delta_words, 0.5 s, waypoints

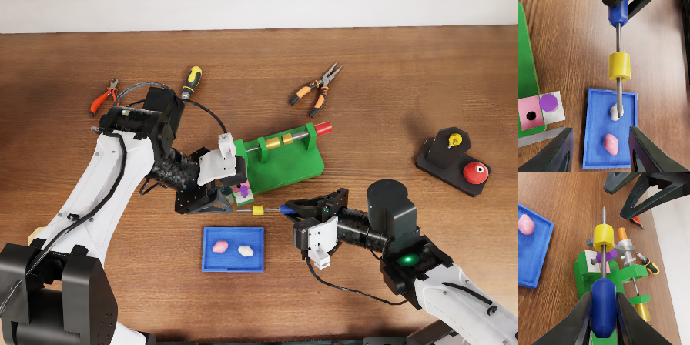R 56 733 212, -84 38 37, -1 -70 71, 16. L -61 721 226, 62 76 -17, 6 -26 -96, 37. Camera 883, 0 93 36, 100 1 0

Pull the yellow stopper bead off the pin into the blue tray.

R right 0 close 15 L right 14 up 15 near 8 tipaway 1 cw 1 tipright 2 close 1
